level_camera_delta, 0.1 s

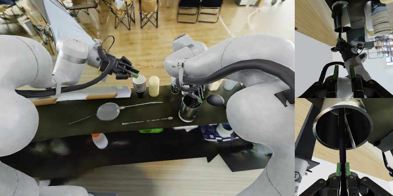R 270 656 497, 40 84 -37, 69 -1 73, 13. L -68 512 550, 88 47 -7, 11 -7 99, 26. Camera 868, -2 79 61, 100 2 0

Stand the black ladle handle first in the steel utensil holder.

R500509503502500501487 L500500500500500500499
